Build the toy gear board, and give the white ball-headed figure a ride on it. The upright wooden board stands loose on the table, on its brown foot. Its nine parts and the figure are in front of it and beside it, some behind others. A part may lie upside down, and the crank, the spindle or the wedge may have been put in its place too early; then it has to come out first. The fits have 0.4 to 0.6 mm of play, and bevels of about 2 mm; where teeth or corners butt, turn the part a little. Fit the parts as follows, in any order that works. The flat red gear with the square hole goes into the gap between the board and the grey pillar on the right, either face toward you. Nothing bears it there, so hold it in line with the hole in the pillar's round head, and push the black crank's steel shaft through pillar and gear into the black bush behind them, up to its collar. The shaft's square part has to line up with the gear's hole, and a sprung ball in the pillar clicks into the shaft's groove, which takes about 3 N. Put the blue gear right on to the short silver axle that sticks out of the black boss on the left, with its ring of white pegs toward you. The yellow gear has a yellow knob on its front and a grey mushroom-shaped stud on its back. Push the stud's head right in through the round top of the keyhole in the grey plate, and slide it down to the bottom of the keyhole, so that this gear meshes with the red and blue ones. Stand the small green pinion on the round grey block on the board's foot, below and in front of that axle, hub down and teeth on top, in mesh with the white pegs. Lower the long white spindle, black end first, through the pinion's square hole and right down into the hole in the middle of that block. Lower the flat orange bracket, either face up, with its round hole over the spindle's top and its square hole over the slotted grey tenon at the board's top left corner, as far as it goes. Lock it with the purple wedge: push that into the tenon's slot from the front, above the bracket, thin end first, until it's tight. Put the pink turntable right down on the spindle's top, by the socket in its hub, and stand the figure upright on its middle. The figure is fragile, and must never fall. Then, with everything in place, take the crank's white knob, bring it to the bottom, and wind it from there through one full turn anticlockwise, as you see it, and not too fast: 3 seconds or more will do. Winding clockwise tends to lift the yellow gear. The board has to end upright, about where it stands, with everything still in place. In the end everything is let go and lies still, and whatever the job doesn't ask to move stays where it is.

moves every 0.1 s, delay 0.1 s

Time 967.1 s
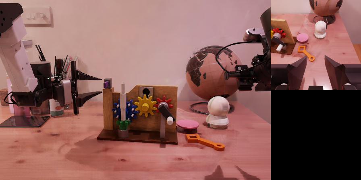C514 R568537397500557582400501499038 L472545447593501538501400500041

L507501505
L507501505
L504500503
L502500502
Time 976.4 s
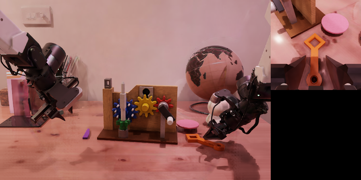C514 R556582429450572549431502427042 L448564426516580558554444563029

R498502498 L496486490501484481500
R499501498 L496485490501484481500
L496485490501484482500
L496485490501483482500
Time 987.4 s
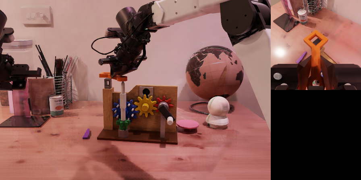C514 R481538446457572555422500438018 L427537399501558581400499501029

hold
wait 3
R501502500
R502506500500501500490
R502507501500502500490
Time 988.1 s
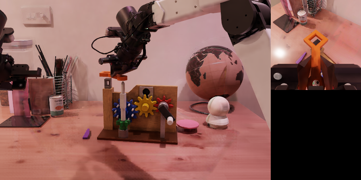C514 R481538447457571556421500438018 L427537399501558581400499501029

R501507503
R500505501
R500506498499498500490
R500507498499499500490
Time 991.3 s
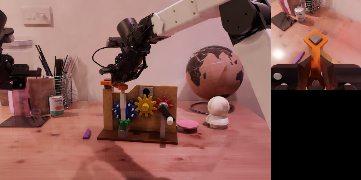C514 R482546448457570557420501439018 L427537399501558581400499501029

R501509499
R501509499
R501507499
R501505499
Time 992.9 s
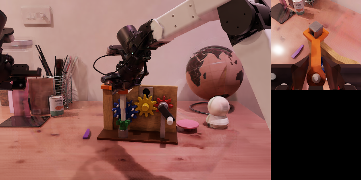C514 R483552446460574554421501439030 L427537399501558581400499501029

R494489506504500504500
R496492504503500503500
R498496502
R500498500
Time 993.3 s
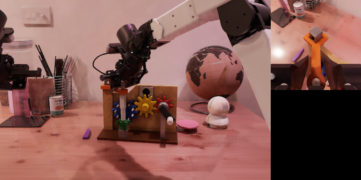C514 R482550447458572556420501439031 L427537399501558581400499501029

hold
hold
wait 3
R504493494 L507509510
R509486489 L514518519
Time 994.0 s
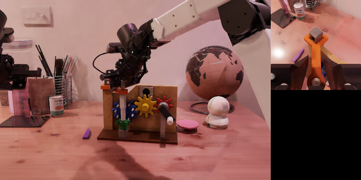C514 R482549447458571556421501439031 L427538399501558581400499502029

R510483488 L514520521499499500500
R509481489 L513518522499498499507
R508479490 L515519525498498499507
R509475490 L517523526496499499500
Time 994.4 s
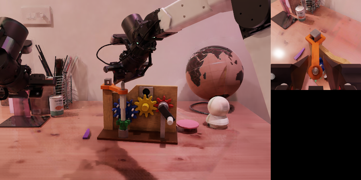C514 R486542443457571557421501439031 L433545407502561579400499503033

R506481493 L512515518
R507479492 L512513519498498499500
R510475490 L514516523497498500500
R512467488 L516522526496499500500
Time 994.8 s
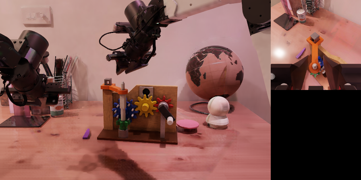C514 R488533440457571556421501439031 L439553414501566575400499503035

R509477492 L511514518
R512481491 L512513518498499499506
R515480488 L515517522496499499506
R518471486 L517524525495499499500
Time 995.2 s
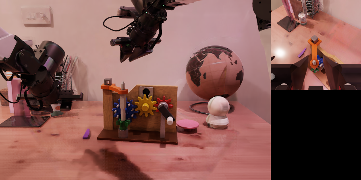C514 R492523436457571556421501439031 L444561421501570571400499503039

R514479490 L512517517497499499500
R516484489499502499500 L513516517497500499500
R520484486499503499500 L515520520495500499500
R525478484500505499500 L517526522494500499500
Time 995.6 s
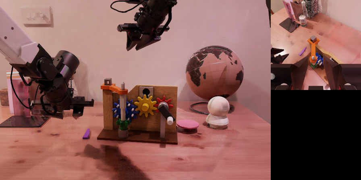C514 R497514432457571557420500440031 L449568429501574567400499502041

R519484490501504500500 L512519515496500499500
R521490489500504499500 L510521514495500499500
R526490486500505499500 L511526517494499500500
R531486483501506500500 L512533518492499500500
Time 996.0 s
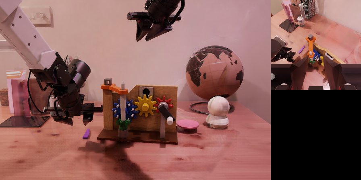C514 R505508427459570559418500443031 L454577436501579562400499502041

R522490489501505500500 L507524511494500500500
R523496489500505499500 L503512502497500500500
R529498485500506499500 L500504499
R536495482501507500500 L499503499
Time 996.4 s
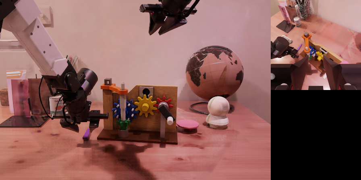C514 R514504421462569562415500448031 L457583439501582557400500502041

R536496482502508500500 L499503499
R536502482501508500500 L500503499
R536505482501508500500 L499503499
R536507483501508500500
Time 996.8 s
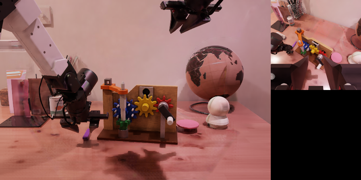C514 R527503413467567567410501456031 L457584439501582557400500502041

R535509484502508500500
R535510484502508500500
R534512486503508501500
R533515487503508501500
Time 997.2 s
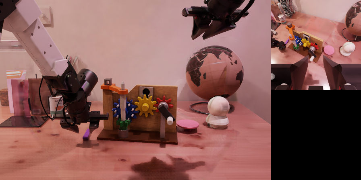C514 R540507406474566571407501465031 L457584439501582557400500502041

R532516487502507501500
R519508492502504500500
R517511492502504500500
R522518491503506500500
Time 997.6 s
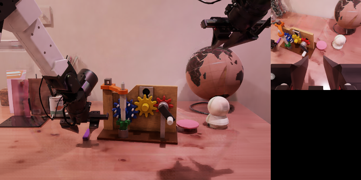C514 R550513402480564574404500473031 L457584439501582557400499502041

R528522488503507500500
R517512494503504500500
R514514495503504500500
R517520495503506501500
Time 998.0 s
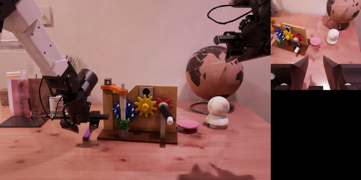C514 R558520399486563577402501481031 L457584439501582557400499502041

R520524494502507500500
R514516496503505500500
R509513498503504500500
R507512500503505501500
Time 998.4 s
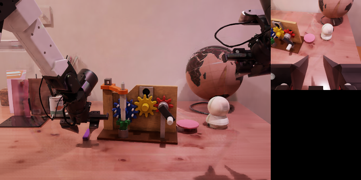C514 R564529397491561579401501489031 L457584439501582557400499502041

R507511500503505500500
R507508500503505500500
R506506501503505500500
R505505501502504500500
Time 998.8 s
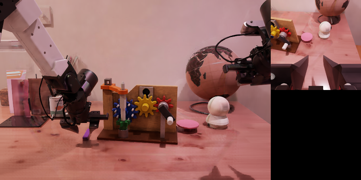C514 R566534397495560580400501493031 L457584439501582557400499502041

R505504500502504500500
R504504500502504500500
R505505500502504500500
R504503500502503500500
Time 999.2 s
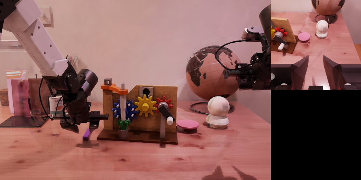C514 R567537397498559581400501497031 L457584439501582557400499502041

R503500500
R502498500
R502497500
R502498500
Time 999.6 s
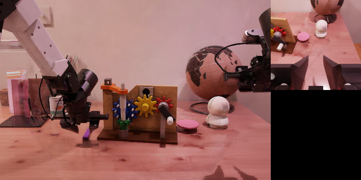C514 R567538397499558581400501498031 L457584439501582557400499502041

R501498500
R501498500
hold
hold
hold
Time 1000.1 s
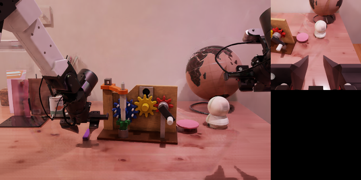C514 R568537397500558582400501499031 L457584439501582557400499502041

L501503502500501500500
L502506504500502499500
L502507505500503499500
L502504504500503499500
L502504503
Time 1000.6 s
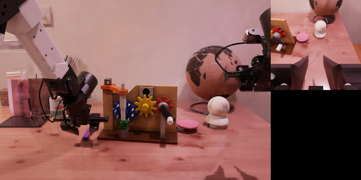C514 R568537397500558582400501499031 L457586440501582557400500503041

L502506503
L502507503
L502504502
L502501502
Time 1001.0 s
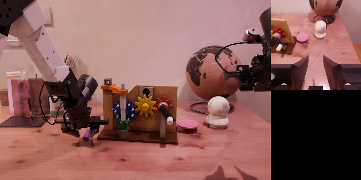C514 R568537397500558582400501499031 L457589441502582557400500504041

hold
L501500501500501499460
L501500500500501499460
L501500500499501500473
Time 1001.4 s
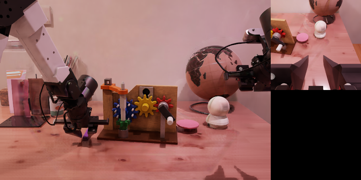C514 R568537397500558582400501499031 L457589441502582557400500504022

L501500500500501500484
L501500500500500500485
L501500500500500500485
hold
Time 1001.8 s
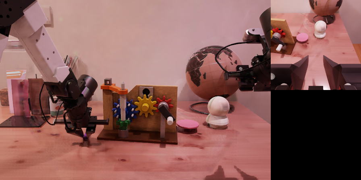C514 R568537397500558582400501499031 L457589441503582557400500505017

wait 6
L500491499500500497490
L500481499499501494490
L502474498499501488490
L503474497499501483490
L506475494499501479490
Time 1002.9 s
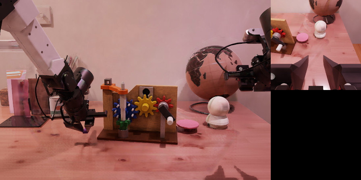C514 R568537397500558582400501499031 L458582441511582556401509506016

L507477492498501478490
L508477492498501478490
L508477493498501478490
L509477492499502478490
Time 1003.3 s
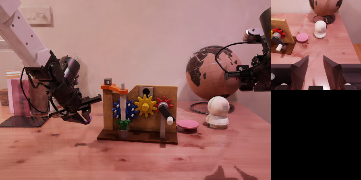C514 R568537397500558582400501499031 L460574438533578553407535506016

L509476493499502477490
L510475494499502477490
L510474494500501477490
L510475494500502478490
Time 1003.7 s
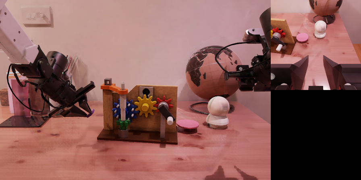C514 R568537397500558582400501499031 L463567435554568550420560505016

L509475495500502478490
L509475495500502477490
L509475495500502477490
L509475496500502477490
